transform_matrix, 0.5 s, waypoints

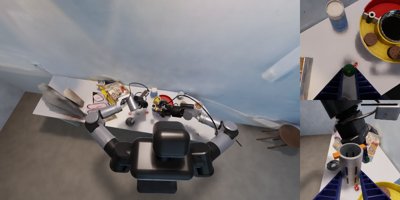R 361 39 273, 23 93 -29, 97 -24 1, 35. L 436 117 214, 38 -31 -87, -62 -79 1, 24. Camera -1 53 1270, 40 2 -92, 2 -100 -1
right matrix: 0.061 0.971 0.230 0.361 0.279 -0.238 0.930 0.039 0.958 0.007 -0.286 0.273; gripper: 0.035
left matrix: 0.687 -0.618 0.382 0.436 -0.535 -0.786 -0.309 0.117 0.491 0.008 -0.871 0.214; gripper: 0.024

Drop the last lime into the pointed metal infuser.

right matrix: 0.060 0.971 0.230 0.361 0.280 -0.237 0.930 0.039 0.958 0.009 -0.286 0.273; gripper: 0.000
left matrix: 0.537 -0.785 0.308 0.388 -0.680 -0.619 -0.393 0.095 0.499 0.002 -0.867 0.335; gripper: 0.000
